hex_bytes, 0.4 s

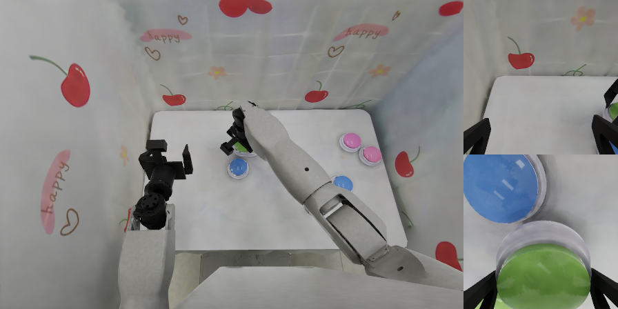R 37 818 401, 0 100 -1, -70 1 72, 79. L -185 606 281, 0 39 92, 100 -1 1, 89. Base. Head 0 66. Camera 901, -1 92 40, 100 1 0

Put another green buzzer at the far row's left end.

98CB6993B7AC7FB6A358280080080080080080002D800800800800800
